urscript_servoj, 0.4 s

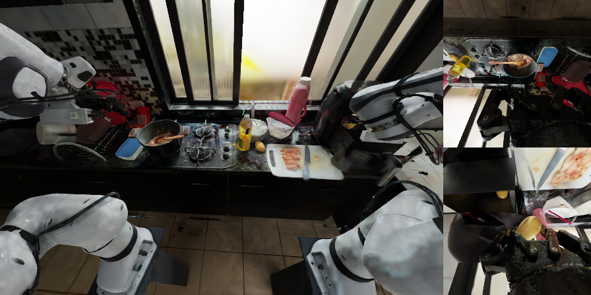R joints 40 -19 -57 -153 34 188 -56, 525 -578 265, 69 -6 -72, 6 100 -2, 61. L joints 0 -64 11 -160 6 127 1, 353 445 414, 51 -1 -86, -3 100 -3, 87. Camera -107 -5 717, 70 7 -71, 6 -100 -4
servoj([0.7001, -0.3240, -0.9900, -2.6680, 0.5992, 3.2733, -0.9791]) # right
rq_move(79) # right
servoj([0.0074, -1.1124, 0.1871, -2.7927, 0.1006, 2.2177, 0.0223]) # left
rq_move(1) # left

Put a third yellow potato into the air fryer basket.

servoj([0.9262, -0.5273, -1.3390, -2.6758, 0.4991, 3.4142, -1.1025]) # right
rq_move(195) # right
